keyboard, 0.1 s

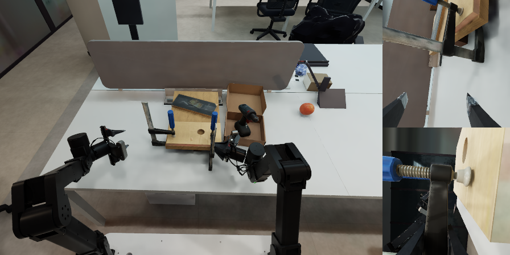R 90 704 512, -92 -4 39, -2 100 6, 25. L -300 662 522, 59 31 74, 7 90 -44, 70. Camera 826, -1 75 66, 100 1 0

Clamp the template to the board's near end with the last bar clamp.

R> f3 x25
